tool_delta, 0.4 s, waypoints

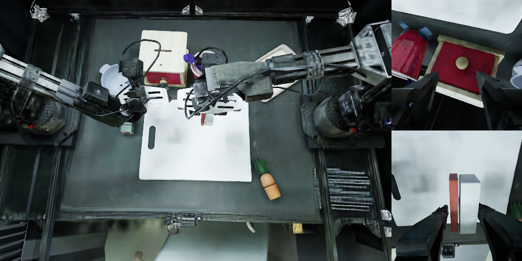R 38 599 212, 1 100 9, 100 -1 -4, 32. L -109 677 320, 30 66 69, -94 33 9, 50. Camera 775, 1 97 26, 100 -1 0

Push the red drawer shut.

R500500500500500500468 L519508534496490495501
